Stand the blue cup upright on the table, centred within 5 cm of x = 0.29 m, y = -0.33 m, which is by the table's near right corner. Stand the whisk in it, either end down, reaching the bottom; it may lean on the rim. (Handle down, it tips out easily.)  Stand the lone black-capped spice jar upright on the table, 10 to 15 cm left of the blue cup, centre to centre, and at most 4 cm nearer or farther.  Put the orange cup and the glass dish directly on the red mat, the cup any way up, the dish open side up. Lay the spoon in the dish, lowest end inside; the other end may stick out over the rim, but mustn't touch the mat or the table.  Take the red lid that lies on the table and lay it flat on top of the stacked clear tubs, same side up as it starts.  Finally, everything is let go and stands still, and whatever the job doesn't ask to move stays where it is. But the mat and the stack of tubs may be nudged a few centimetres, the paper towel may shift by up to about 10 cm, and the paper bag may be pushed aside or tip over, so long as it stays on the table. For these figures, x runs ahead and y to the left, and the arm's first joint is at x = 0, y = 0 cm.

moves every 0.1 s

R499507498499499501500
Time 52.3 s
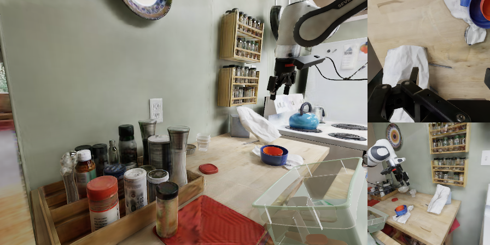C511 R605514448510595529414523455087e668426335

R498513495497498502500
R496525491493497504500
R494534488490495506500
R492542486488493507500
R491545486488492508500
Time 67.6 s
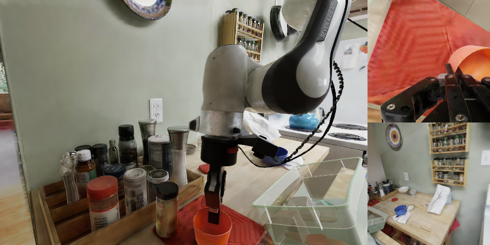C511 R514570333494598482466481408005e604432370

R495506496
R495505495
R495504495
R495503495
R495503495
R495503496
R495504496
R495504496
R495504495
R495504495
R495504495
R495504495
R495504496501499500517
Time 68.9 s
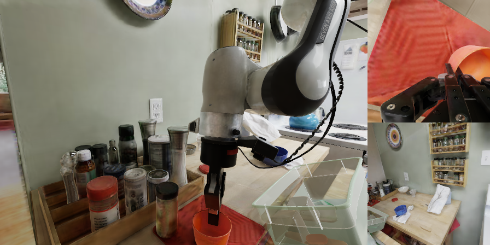C511 R514571333494598482467481408005e604433370

R496503496501499500517
R497502497500500499516
R498501498500500499506
hold
hold
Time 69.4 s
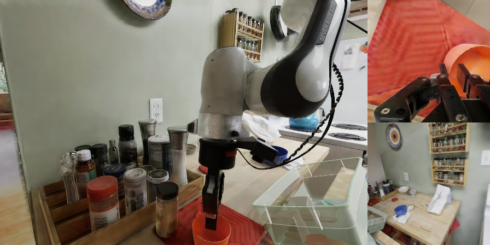C511 R513571332494598483468481407021e603433369

hold
hold
hold
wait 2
R502492502
R502484503
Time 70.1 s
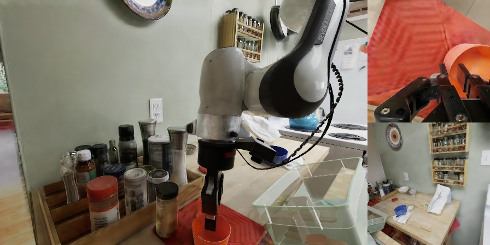C511 R513571332495598483468482407021e603433369

R503471506500501500500
R505459508
R512455520502508500500
R519456531503513500500
R527467541504515500500
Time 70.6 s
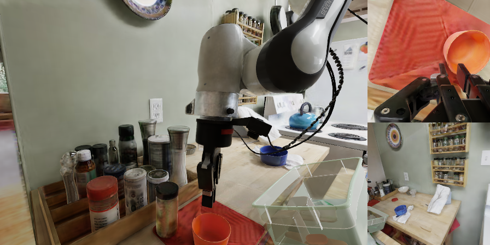C511 R512560337494599486461484409021e610429368

R534478547504515500500
R532487538503512500500
R532492538503512500500
R532494539503512501500
R527496533502510501500
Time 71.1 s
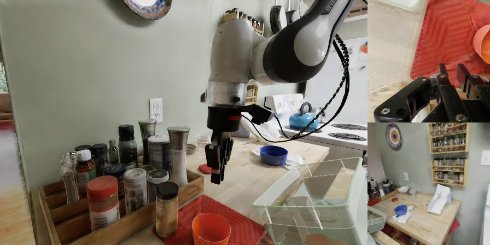C511 R520556351493599491448489416021e619424368

R526496537503512502540
R524496541503514502540
R521496536503513502540
R519496541505514503540
R517496545506515503540
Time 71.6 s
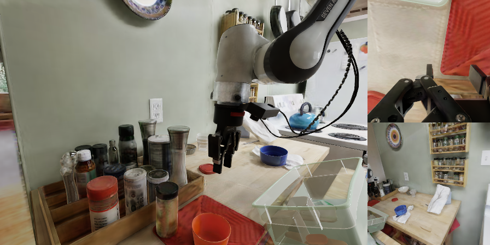C511 R525556364493600496434492425058e624422369

R516497544506515503534
R513497547506516502524
R510497549506516502515
R508497544505515502500
R505497545505514502500
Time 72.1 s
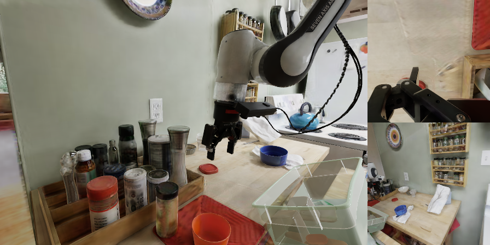C511 R527555380493600504421497439088e626421371

R501497546505513502500
R500497538504510502500
R496499539503510501500
R494502537503510501500
R494504535503509500500
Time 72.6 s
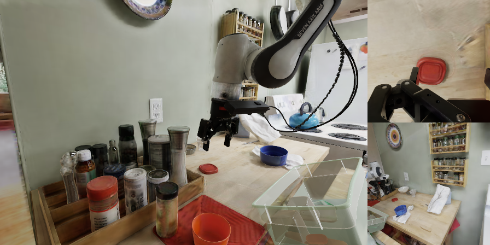C511 R526554395492599510413498451088e626422374

R494508531503509500500
R495510526502508500500
R496510521502507500500
R497510517501506500500
R497508514501504500500
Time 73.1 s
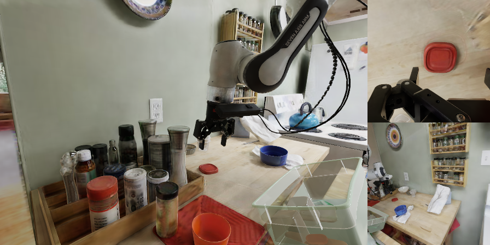C511 R525556404493599514408500460088e622423376

R498506510
R498507508501503500500
R499508506501503500500
R500510506501503500500
R500511506501503500500
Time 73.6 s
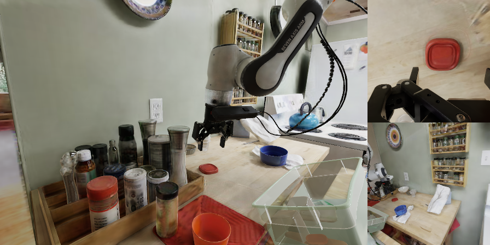C511 R524559406495599516407501464088e620424378

R499508505
R499506503
R498503501
R499502501
hold
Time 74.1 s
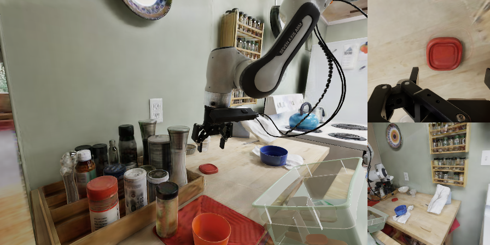C511 R524560407495599516406501466088e619425378

hold
hold
hold
hold
hold
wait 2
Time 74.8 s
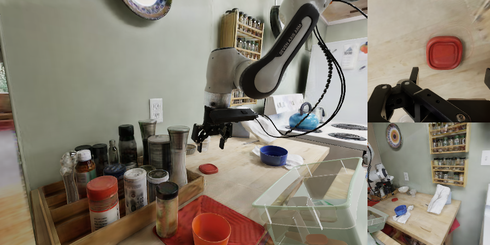C511 R524560407495599516406501466088e618425379

R501501498
R501500498
R501500498
R502500498
R502500498
R501507500
R501515502
R500526504500499500500
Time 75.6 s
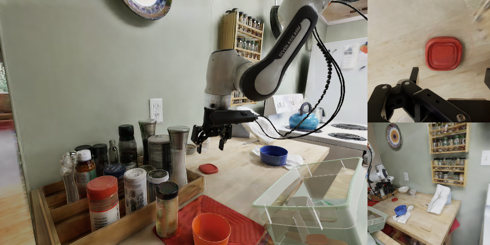C511 R523562407494598516406500465088e617426379

R500532506500498500500
R500531506
R499528507
R498522506
R497517506
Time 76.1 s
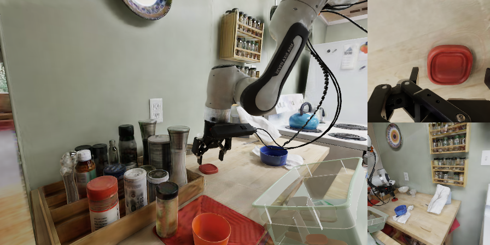C511 R524573409494599516407500463088e611430383

R496513506500499500500
R495510505
R495509505
R496509505
R496509506
